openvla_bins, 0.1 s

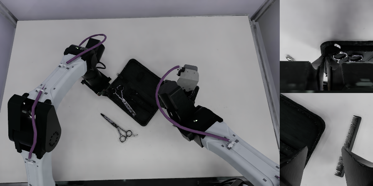R 125 15 693, 7 -46 89, 98 18 2, 61. L -130 8 778, 14 42 90, 66 -71 23, 2. Camera 761, 0 -29 -96

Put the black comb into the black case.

134 131 135 126 132 137 190 128 128 128 128 128 128 0
